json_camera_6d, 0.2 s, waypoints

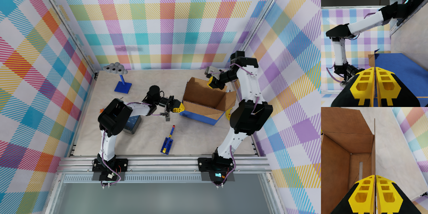R 288 -137 798, -50 17 85, 33 -87 37, 3. L 124 9 760, 92 32 -21, 2 51 86, 3. Camera 850, -2 -51 -86
{"right": {"position": [0.288, -0.137, 0.798], "rotation": [-0.801, -0.461, -0.381, 0.328, -0.871, 0.366], "gripper": 0.003}, "left": {"position": [0.124, 0.009, 0.760], "rotation": [-0.383, 0.797, -0.467, 0.018, 0.511, 0.859], "gripper": 0.003}}

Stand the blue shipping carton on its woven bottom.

{"right": {"position": [0.290, -0.125, 0.794], "rotation": [-0.807, -0.469, -0.360, 0.311, -0.854, 0.417], "gripper": 0.000}, "left": {"position": [0.120, 0.014, 0.763], "rotation": [-0.401, 0.844, -0.356, 0.062, 0.413, 0.909], "gripper": 0.000}}
